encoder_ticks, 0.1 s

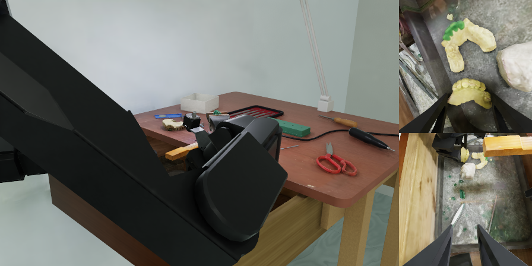R joints -37 36 38 -76 -51 68 54, 427 -154 0, 2 64 -77, 100 -3 1, 33. L joints 16 -9 -38 85 2 14 -80, 421 97 -125, 35 11 -93, -35 -91 -24, 58. Camera -75 -667 352, 67 67 -33, 71 -71 0
1628,2457,2481,1179,1467,2821,2664,33,2233,1950,1614,3020,2069,2209,1133,58

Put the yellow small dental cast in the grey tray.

1628,2457,2481,1179,1467,2821,2664,33,2233,1960,1615,3020,2071,2215,1136,17
